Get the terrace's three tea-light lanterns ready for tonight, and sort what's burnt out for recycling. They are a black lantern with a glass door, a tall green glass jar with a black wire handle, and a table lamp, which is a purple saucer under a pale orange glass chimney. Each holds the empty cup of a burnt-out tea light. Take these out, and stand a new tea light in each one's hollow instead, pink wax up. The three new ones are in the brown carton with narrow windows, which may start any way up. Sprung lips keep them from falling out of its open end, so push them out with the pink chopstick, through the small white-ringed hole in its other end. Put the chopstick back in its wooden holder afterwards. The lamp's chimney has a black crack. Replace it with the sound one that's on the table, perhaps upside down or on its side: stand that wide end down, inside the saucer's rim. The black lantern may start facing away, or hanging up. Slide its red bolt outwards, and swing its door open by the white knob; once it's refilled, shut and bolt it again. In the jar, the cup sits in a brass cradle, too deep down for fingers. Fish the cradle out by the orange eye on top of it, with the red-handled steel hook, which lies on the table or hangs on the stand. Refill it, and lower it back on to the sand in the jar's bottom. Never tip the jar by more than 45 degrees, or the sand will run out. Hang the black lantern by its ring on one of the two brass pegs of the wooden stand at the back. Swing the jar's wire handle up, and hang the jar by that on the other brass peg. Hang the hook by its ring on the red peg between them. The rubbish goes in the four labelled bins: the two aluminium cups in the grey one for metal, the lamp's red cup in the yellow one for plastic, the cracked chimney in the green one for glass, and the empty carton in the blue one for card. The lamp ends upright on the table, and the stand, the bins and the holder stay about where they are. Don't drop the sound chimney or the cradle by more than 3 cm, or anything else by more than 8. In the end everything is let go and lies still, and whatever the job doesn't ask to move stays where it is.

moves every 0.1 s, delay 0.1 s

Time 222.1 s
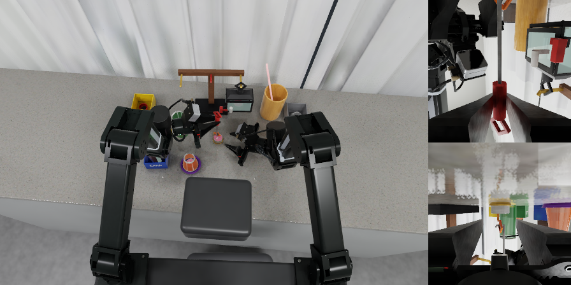C563 R511723369416537538459500409049 L503695372598501521479500598015

hold
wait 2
R512493494499506499500
R523485488497511498500
R521486494498511498500
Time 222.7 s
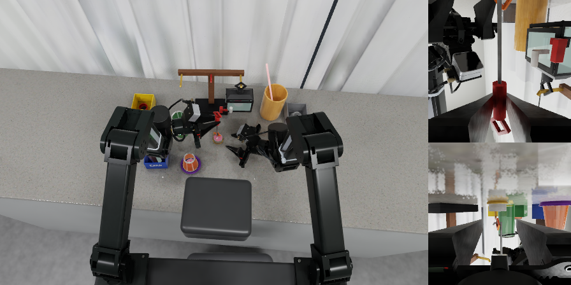C563 R514721366417538540456499410049 L503695372598501521479500598015

R522485495498512498500
R526485488496514497500
R525485491498513497500
R526485492498514497500
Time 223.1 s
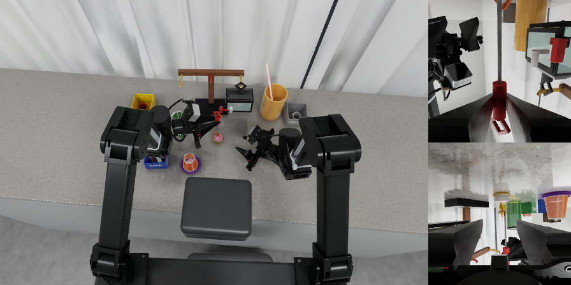C563 R523715361425543550444498417049 L503695372598501521479500598015

R528484489497515497500
R526484491497513498500
R526484491497513498535
R528484487496515497535
